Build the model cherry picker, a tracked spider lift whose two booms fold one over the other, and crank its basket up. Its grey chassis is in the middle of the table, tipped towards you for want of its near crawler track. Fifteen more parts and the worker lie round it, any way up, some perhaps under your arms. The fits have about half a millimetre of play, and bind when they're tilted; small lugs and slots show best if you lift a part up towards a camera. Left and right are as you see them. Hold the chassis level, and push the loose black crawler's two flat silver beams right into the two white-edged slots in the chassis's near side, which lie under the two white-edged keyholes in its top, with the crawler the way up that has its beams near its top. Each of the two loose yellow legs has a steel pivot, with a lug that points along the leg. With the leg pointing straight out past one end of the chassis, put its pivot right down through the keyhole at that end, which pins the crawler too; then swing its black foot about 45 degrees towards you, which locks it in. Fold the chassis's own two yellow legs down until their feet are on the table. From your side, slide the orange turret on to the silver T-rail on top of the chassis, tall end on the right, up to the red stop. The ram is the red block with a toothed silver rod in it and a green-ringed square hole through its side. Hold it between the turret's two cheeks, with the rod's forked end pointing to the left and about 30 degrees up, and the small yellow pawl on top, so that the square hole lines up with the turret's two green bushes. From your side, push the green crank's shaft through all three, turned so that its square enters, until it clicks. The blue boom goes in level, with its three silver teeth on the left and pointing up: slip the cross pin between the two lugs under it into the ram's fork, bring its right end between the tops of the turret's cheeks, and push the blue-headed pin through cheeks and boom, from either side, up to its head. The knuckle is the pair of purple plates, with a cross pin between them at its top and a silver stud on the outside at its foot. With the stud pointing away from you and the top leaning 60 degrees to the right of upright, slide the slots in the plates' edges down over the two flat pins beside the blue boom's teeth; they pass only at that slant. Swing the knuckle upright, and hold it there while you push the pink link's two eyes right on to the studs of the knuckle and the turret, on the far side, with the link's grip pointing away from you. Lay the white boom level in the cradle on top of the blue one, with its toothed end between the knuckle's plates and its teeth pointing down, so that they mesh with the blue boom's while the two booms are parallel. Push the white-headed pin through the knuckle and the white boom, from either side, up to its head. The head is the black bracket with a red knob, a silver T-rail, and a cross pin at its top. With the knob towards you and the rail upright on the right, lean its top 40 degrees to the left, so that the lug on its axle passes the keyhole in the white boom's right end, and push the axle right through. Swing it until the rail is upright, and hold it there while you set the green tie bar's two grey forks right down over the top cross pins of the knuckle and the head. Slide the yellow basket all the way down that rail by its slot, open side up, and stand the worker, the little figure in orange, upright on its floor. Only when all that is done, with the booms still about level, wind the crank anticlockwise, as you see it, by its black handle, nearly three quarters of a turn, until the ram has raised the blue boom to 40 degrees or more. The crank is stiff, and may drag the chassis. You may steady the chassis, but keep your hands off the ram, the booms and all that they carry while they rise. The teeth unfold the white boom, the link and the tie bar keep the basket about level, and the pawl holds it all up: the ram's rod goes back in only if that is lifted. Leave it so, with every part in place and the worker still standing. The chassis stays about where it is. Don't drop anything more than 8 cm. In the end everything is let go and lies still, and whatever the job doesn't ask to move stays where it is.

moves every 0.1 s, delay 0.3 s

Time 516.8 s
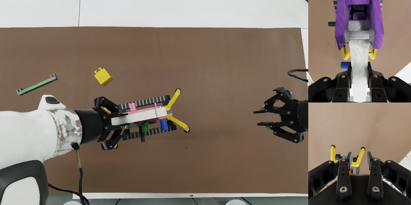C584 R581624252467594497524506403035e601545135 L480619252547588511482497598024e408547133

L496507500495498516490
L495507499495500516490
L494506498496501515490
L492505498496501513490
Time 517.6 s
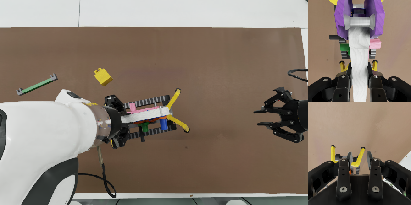C584 R581624252467594497524506403035e601545135 L481622252523597507482497598024e409548141

L491501498498499504490
L492501497498499504490
L492501497498500504490
L494500498499500503490
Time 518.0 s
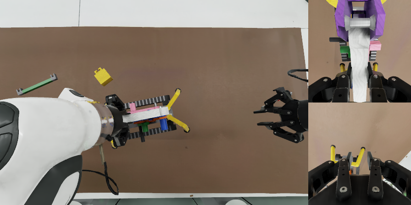C584 R581624252467594497524506403035e601545135 L480623252522597506482498598024e409548142

L496500499
hold
hold
hold
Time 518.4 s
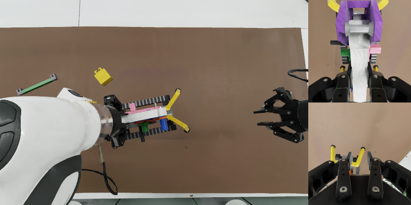C584 R581624252467594497524506403035e601545135 L478623252519598505482498598024e409548142

hold
L500502500
L500503500500500501490
L500505500
L501506500501501501490
L501506500501501499490
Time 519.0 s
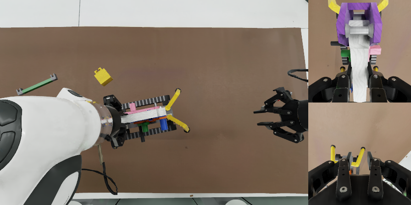C584 R581624252467594497524506403035e601545135 L478623252518598505482498598024e409548142

L500507500
L500508500500500498490
L500509500499500499490
L500510500
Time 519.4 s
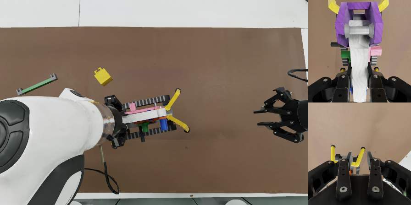C584 R581624252467594497524506403035e601545135 L478624252517598505482499598024e409548143

L500510500500500500490
L500508500
L500507500
L499506501
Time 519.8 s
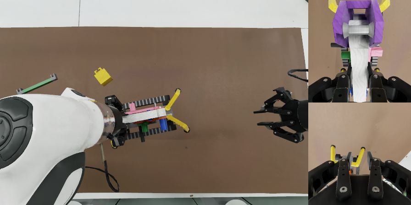C584 R581624252467594497524506403035e601545135 L478625251518598503482500598024e409548144

L499506501
L499506501
L499505501
L499505500
L498505499
L498505499
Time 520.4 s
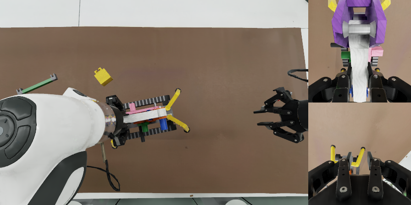C584 R581624252467594497524506403035e601545135 L479626252518598504482500598024e409548144

L499502499
L500500500
L500500500500500500515
L500500500500500500515
L500500500500500500515
L500500500500500500508
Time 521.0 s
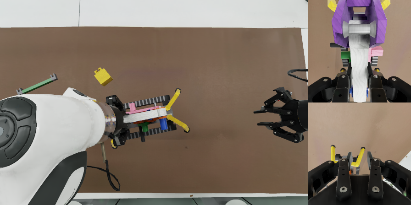C584 R581624252467594497524506403035e601545135 L479626252518598504482500598024e409548144

L501498501
L501497501
L501497501
L501497500
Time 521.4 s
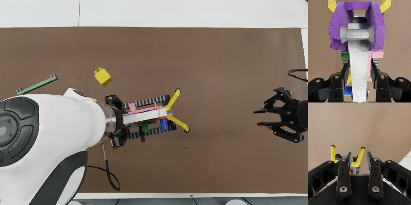C584 R581624252467594497524506403035e601545135 L478627252517598503482500598039e409548144

L501497500
L501497500
L501497500
L499488499
L497479499
L494466497
L489457495
L475451490498506500500
L462449486498512500500
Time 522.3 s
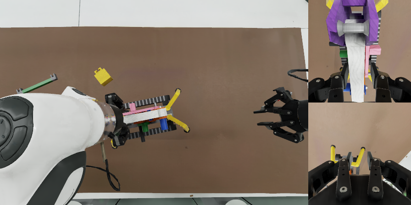C584 R581624252467594497524506403035e601545135 L479623253518598505482499598039e409548144

L453461483498516500505
L451473481498517498505
L452484480498516497505
L467492482498512497500
